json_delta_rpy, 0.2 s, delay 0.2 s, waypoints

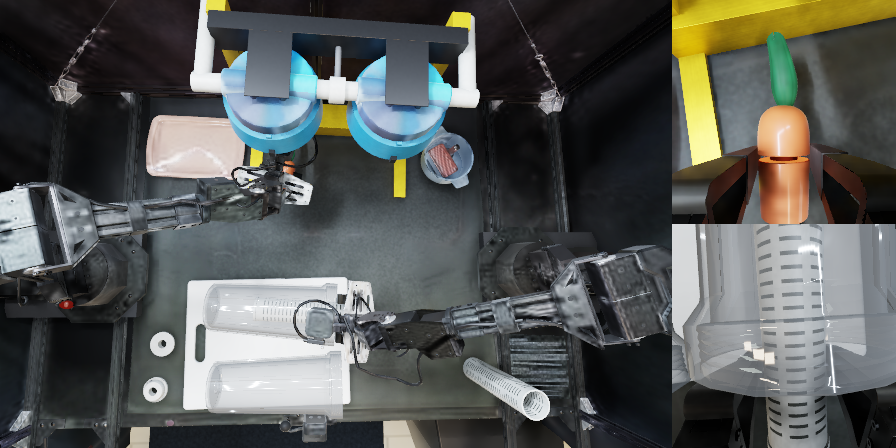R -88 -47 53, 3 34 -94, 100 -7 1, 48. L 217 73 49, 47 -14 -87, -27 -96 1, 36. Camera -7 0 856, 14 -5 -99, -1 -100 5

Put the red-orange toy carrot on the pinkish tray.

{"right": {"rotation": {"roll": 0.4, "pitch": 0.2, "yaw": 0.0}, "grip": 1.00}, "left": {"position": {"x": 0.1, "y": 20.0, "z": 0.0}, "rotation": {"roll": 0.0, "pitch": 0.0, "yaw": -0.8}, "grip": 0.35}}
